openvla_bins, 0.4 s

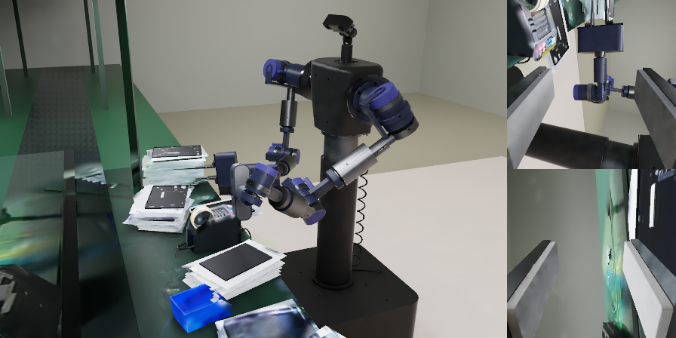R -231 16 2047, -99 7 16, 11 94 32, 36. L -61 56 1554, -18 -7 98, -5 -100 -8, 46. Camera 930, 0 -94 -34

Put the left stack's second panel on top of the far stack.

128 111 122 128 125 136 102 128 128 128 128 128 128 129
